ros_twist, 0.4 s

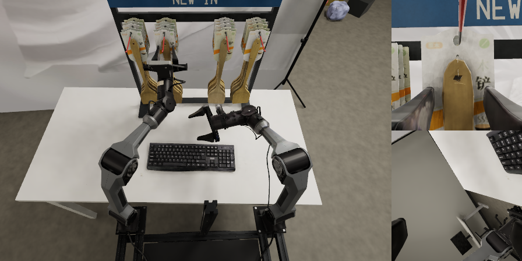R 320 20 256, -3 93 -37, -53 -33 -78, 99. L 531 136 478, 94 1 33, 2 -100 -1, 49. Camera -146 24 1016, 51 0 -86, 0 -100 0

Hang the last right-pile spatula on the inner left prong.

right_twist: {linear: {x: 0.000, y: 0.000, z: 0.000}, angular: {x: 0.00, y: 0.00, z: 0.00}}
right_gripper: {position: 0.100}
left_twist: {linear: {x: -0.120, y: 0.003, z: -0.007}, angular: {x: 0.00, y: 0.00, z: 0.00}}
left_gripper: {position: 0.050}
